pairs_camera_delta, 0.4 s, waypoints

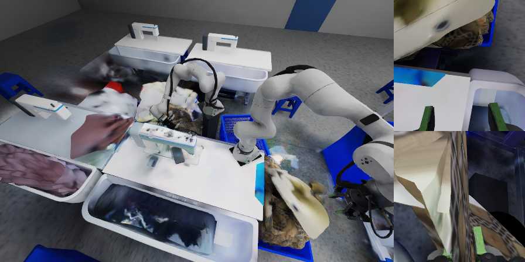R -233 -4 1562, 67 68 31, -11 50 -86, 22. L 581 307 603, -1 59 80, -9 80 -59, 55. Camera 1078, 0 -60 -80

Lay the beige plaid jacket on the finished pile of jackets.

R: position x=+2 y=-77 z=-87 rotation rx=+5.5 ry=-3.5 rz=+3.6 grip=-22 | L: position x=+0 y=+0 z=+0
